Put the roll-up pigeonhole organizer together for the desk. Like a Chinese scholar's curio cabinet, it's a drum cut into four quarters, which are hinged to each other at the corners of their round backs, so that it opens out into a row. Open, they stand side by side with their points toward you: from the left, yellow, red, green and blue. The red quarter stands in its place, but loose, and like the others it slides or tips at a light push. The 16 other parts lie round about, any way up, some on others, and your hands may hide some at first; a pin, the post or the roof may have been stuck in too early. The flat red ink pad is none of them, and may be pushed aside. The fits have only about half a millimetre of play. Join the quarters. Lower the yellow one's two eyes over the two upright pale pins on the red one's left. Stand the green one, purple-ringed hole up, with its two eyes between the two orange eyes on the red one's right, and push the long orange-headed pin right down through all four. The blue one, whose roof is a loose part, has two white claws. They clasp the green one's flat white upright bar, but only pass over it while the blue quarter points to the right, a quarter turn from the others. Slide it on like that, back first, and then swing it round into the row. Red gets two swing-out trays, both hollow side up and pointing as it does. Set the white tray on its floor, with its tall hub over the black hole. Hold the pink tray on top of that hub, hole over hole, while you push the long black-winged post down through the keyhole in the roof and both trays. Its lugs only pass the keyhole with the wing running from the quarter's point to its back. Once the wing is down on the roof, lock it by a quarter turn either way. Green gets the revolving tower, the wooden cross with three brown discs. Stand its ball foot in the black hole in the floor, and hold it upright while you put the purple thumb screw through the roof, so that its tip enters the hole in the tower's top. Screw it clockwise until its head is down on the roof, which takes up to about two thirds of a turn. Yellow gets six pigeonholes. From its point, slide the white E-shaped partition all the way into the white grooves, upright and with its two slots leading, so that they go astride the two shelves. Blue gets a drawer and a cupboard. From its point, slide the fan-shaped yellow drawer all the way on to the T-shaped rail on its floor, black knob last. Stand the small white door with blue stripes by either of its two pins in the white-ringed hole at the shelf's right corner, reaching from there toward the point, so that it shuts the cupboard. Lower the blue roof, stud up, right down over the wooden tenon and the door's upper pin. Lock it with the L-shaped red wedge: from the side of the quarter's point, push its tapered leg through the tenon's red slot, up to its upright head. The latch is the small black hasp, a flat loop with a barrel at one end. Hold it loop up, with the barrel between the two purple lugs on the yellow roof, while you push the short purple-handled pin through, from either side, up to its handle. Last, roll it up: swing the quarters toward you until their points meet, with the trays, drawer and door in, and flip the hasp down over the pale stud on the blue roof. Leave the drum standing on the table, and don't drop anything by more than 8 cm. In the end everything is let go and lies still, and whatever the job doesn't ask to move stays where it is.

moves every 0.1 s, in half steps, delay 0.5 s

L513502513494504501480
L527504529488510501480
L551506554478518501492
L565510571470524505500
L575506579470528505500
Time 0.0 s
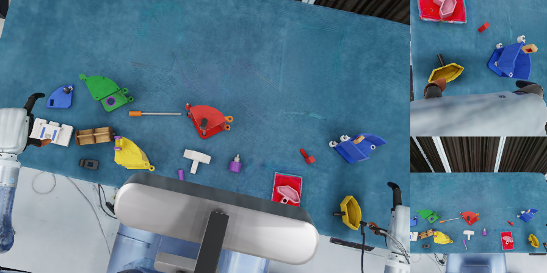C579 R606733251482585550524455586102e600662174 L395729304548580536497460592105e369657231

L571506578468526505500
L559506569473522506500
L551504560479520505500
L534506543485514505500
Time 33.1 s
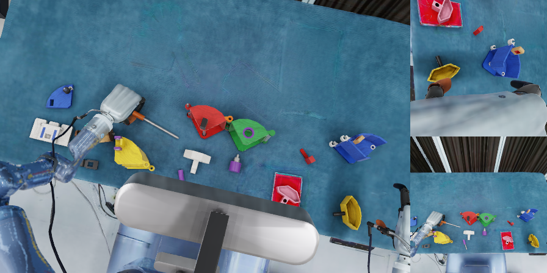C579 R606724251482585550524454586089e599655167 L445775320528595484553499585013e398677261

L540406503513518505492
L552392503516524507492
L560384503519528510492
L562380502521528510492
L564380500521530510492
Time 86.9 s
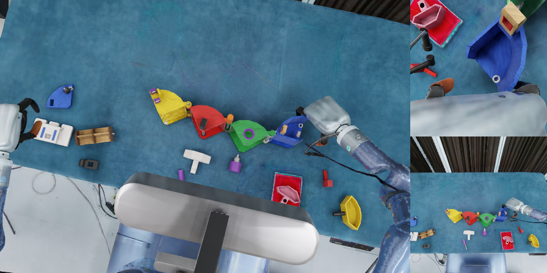C579 R570752301481595475451513586082e586656229 L395720304548580536498461592019e368650226

R499500459490526521500
R498498464490524519500
R497498470491520516500
R495498477492516512500
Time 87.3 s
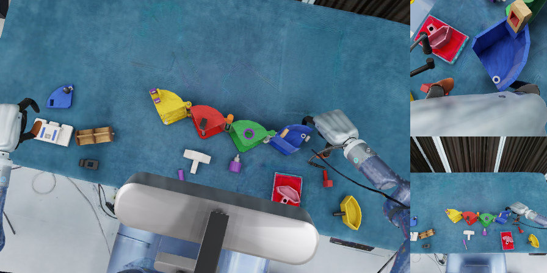C579 R571752294466590473463514592082e589654224 L395720304548580536498461592019e368650226

R497500486495508507500
R498500490497506507500
R497500488497508507500
R495500485497508507500
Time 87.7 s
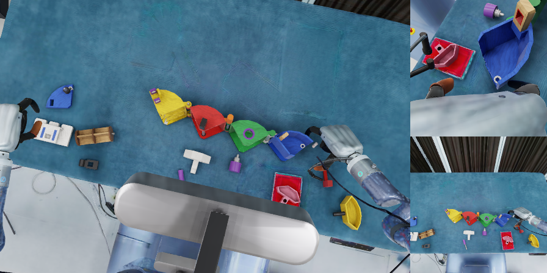C579 R570752286449582474477516596082e593653218 L395720304548580536498461592019e368650226

R495498489497508507500
R495498489495508507500
R495498487495508507500
R498500492498506502500
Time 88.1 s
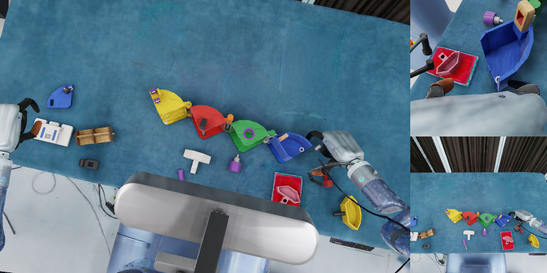C579 R570752283443578475483518597082e594652216 L395720304548580536498461592019e368650226

hold
hold
hold
hold
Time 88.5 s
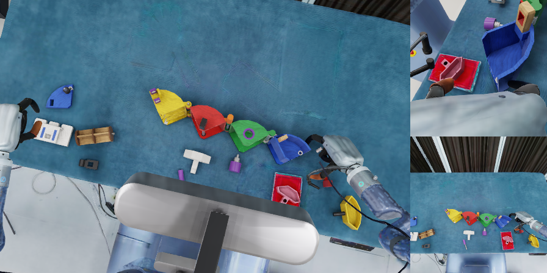C579 R569752281438575477487520597082e595652214 L395720304548580536498461592019e368650226

R507498505 L518508496503506505513
R514498509 L537516490507512511513
R517490511 L567532481512526516509
R513484511 L587540476517534523500
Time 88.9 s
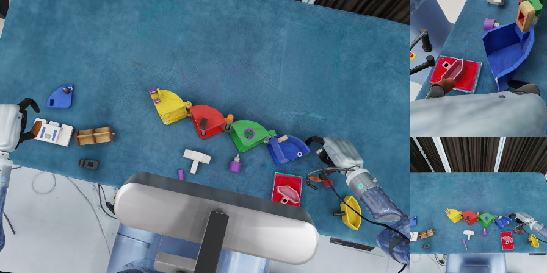C579 R568752280437574478489520597082e596651213 L395720304548580536498461592019e368651226

R516472509 L600548471521542528500
R520462506503500497500 L606548470521544528500
R530458489512506491500 L604548470521546530500
R539458475518510488500 L604548472521546530500
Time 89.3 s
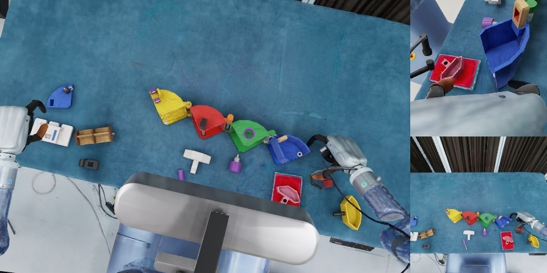C579 R571751281436574478490520597082e595651214 L400723303545582536506457590027e368655227

R558458450527522484500 L603548473522546532500
R568456437535528476500 L602548471522546532500
R573454426538536479500 L602546469522548532500
R576452427542534478500 L602546471522548532500
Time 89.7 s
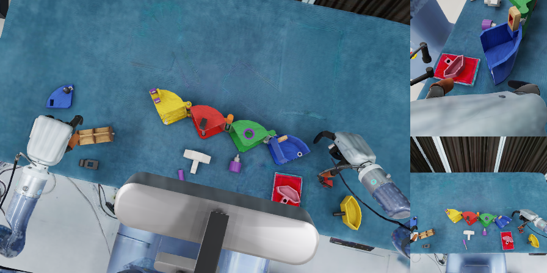C579 R574745282438576480490518598082e595647212 L419732298537586536541450576027e371667230

R572456430540530479500 L600548471522548532500
R563460433538528479500 L602548469522548532500
R551466443532522480500 L602548469522546534500
R540472452527518484500 L604548468520546534500
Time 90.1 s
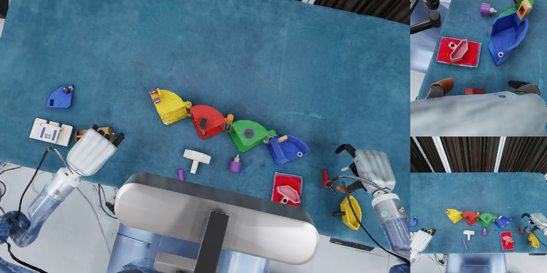C579 R585737272452587504503497600082e600644193 L440741292529587539573454550027e376676237

R529480465520512487500 L602546469517544531500
R521486475515510493500 L598544470519542529500
R509492488507504496500 L584538473515534523500
R501498496 L572534475513528520500
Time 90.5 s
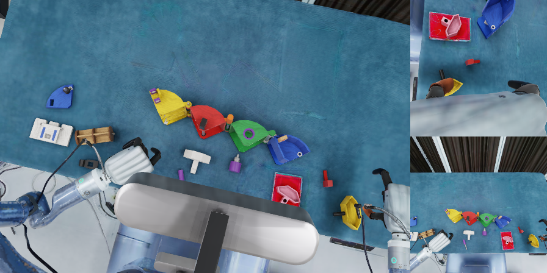C579 R600728258471589536519468593082e600649175 L460750287522586546594469515027e384679247

L554524484509520514500
L541518489507514511500
L520508498503508505500
L508502498
